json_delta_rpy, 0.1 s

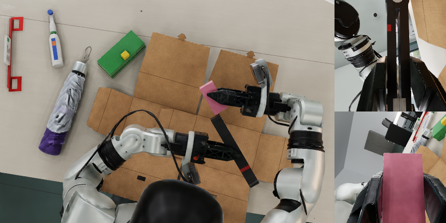R 304 3 154, -16 99 -1, 37 5 -93, 37. L 209 -80 102, 16 -99 -2, 36 8 -93, 23. Camera 77 26 922, 21 7 -98, 33 -95 0

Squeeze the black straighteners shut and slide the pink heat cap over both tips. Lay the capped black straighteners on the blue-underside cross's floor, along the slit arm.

{"right": {"grip": 0.00}, "left": {"position": {"x": -0.3, "y": -0.3, "z": 0.3}, "grip": 0.07}}
